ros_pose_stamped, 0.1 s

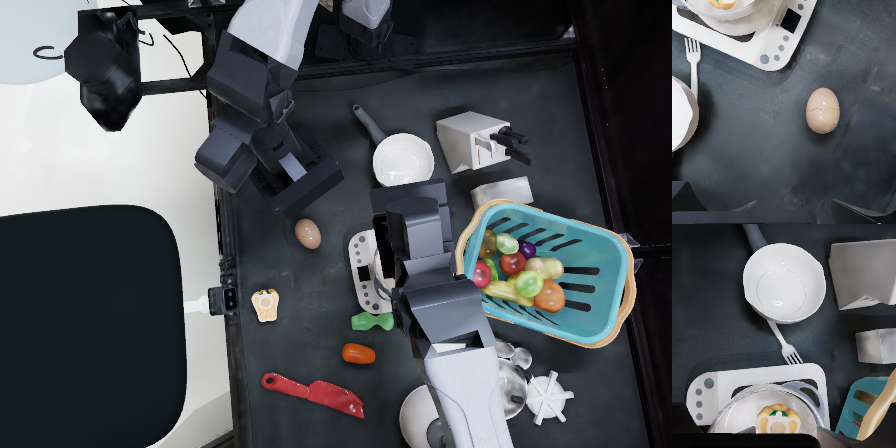R 13 36 107, 20 43 -88, 98 -2 22, 55. L -174 200 94, 21 -35 -91, -87 -49 -2, 66. Camera -119 31 704, 1 11 -99, 99 -14 0
right_pose: {position: {x: 0.0131, y: 0.0358, z: 0.1068}, orientation: {x: -0.674, y: -0.697, z: -0.232, w: 0.078}}
right_gripper: {position: 0.0548}
left_pose: {position: {x: -0.1739, y: 0.1996, z: 0.0939}, orientation: {x: 0.842, y: -0.497, z: 0.184, w: 0.099}}
left_gripper: {position: 0.0658}

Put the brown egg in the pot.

right_pose: {position: {x: 0.0085, y: 0.0140, z: 0.1382}, orientation: {x: -0.674, y: -0.705, z: -0.205, w: 0.082}}
right_gripper: {position: 0.0546}
left_pose: {position: {x: -0.1733, y: 0.1795, z: 0.0928}, orientation: {x: 0.839, y: -0.502, z: 0.184, w: 0.101}}
left_gripper: {position: 0.0656}
